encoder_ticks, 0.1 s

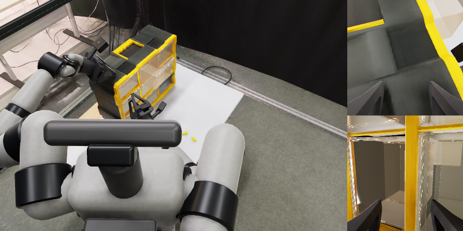R joints 3 4 -28 -75 92 15 -45, 516 93 205, 71 56 43, 25 37 -89, 50. L joints -20 49 -9 -120 30 51 -39, 545 166 326, 50 -58 -65, -77 -64 -2, 46. Camera -200 -82 1004, 62 1 -78, 2 -100 0
2083,2095,1726,1196,3100,2217,1537,50,1826,2607,1947,686,2386,2631,1600,46

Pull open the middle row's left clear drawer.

2092,2112,1725,1170,3111,2221,1544,50,1832,2612,1937,695,2380,2631,1594,46
